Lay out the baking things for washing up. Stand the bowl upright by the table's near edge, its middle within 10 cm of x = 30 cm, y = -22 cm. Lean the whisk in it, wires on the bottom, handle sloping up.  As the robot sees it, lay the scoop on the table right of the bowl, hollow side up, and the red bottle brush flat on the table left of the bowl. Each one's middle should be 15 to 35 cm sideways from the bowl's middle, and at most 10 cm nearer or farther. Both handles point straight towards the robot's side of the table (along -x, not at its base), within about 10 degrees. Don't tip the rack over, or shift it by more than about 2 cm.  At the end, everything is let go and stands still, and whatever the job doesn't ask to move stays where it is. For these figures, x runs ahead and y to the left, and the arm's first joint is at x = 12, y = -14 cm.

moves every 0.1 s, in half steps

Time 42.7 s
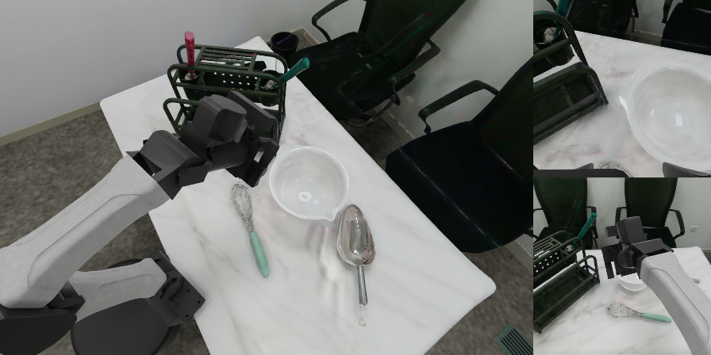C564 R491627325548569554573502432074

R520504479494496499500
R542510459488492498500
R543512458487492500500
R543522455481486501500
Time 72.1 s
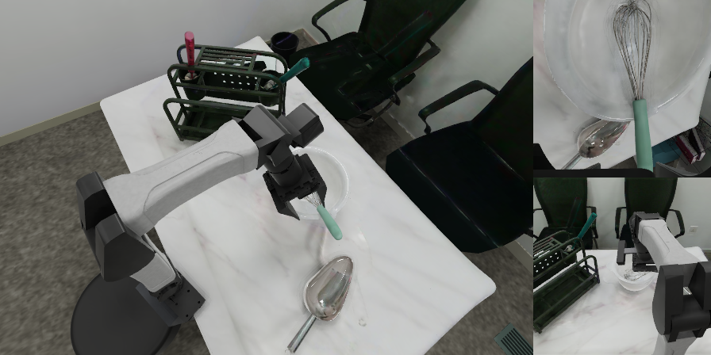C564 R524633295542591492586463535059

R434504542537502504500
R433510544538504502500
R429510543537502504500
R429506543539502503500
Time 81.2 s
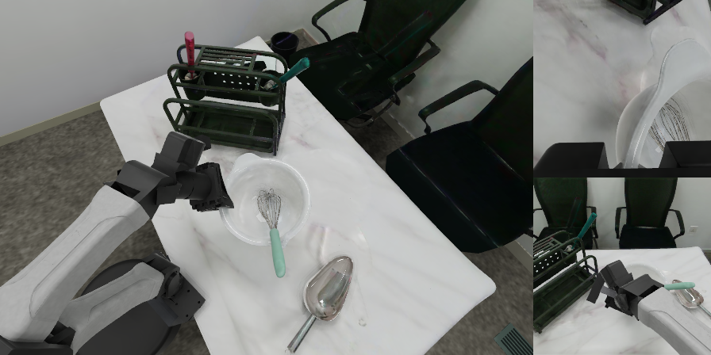C564 R476647301544584531589454502012

R439532428492522502490
R455532437492522502490
R464532444492524502490
R469534447490524501490
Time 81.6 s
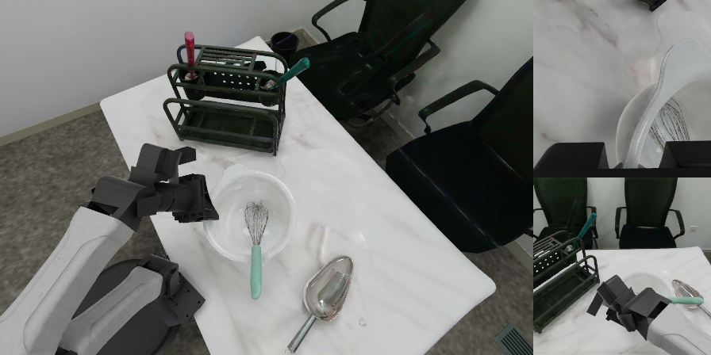C564 R468648295545584529589454495012

R474532452489520503490
R486538463490516501490
R496544470488512501490
R498548474487508500490
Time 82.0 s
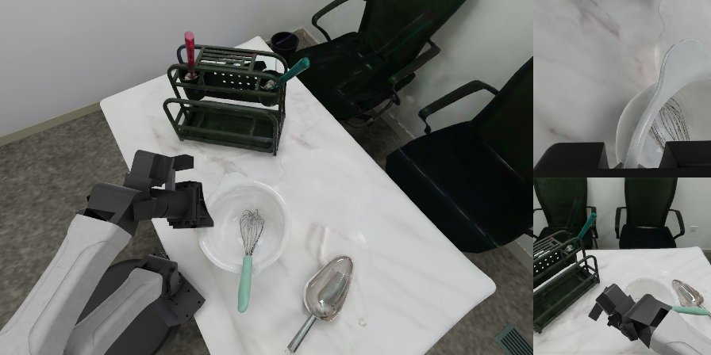C564 R465651292546585527589455489012

R500540479487504500490
R500538479487502500490
R501538478487502500490
R501540478486502501490
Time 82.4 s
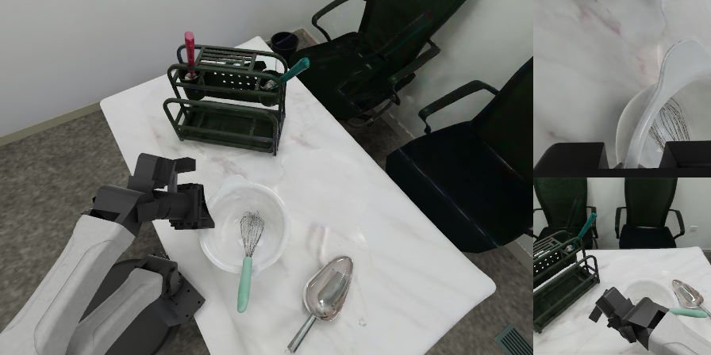C564 R465653292547584526588455488012

R501538478486502501490
R500536479488502501490
R499534477486500501490
R499530477486502501490
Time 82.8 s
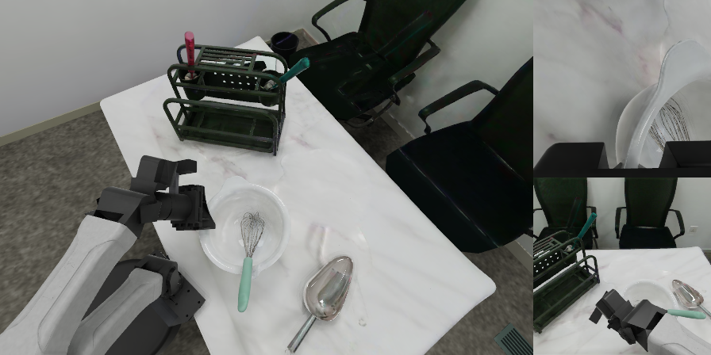C564 R465655292547584526588455488012

R499524477488502501540
R501524478488502501540
R498526478487500502540
R494530478485500506520
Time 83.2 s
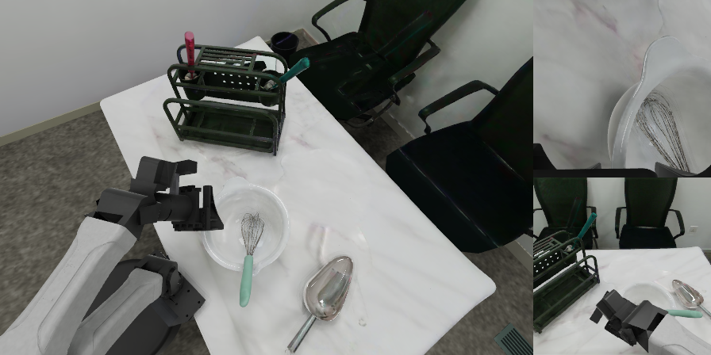C564 R466655291549583525587452487059

R492528482487498507500
R492520489490498506500
R492512493493498505500
R493508496495498504500
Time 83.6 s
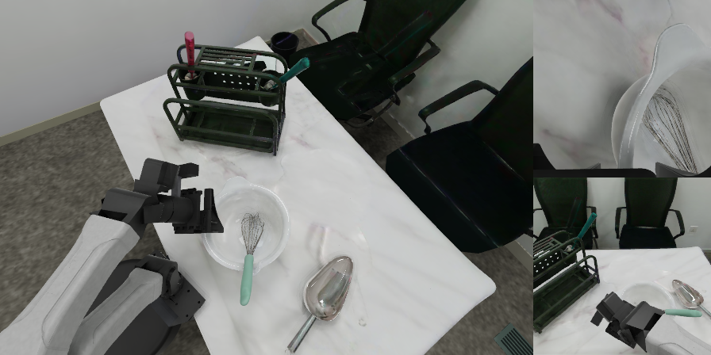C564 R466658290548585522587453489059

R495506497
R495504497
R496502498
hold
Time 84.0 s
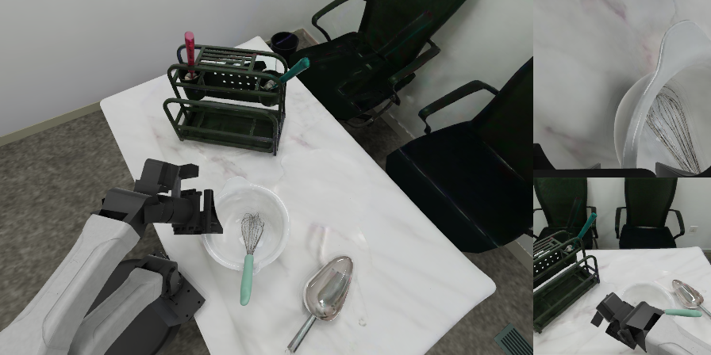C564 R465658289547586521588454490059

hold
hold
hold
R497490501
R494480499
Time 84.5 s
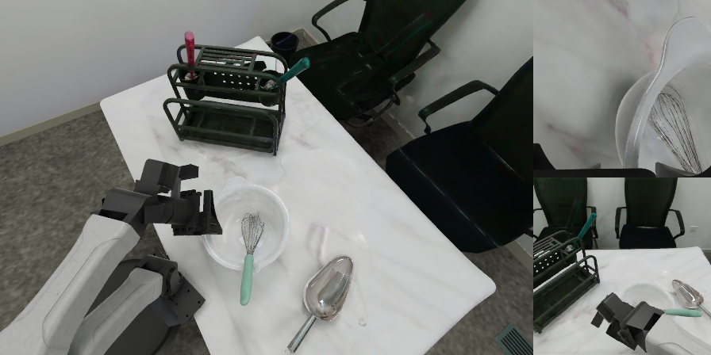C564 R465658288546586519589454492059

R488460501
R483440507508502498500
R477418513515504497500
R475410512519508494500
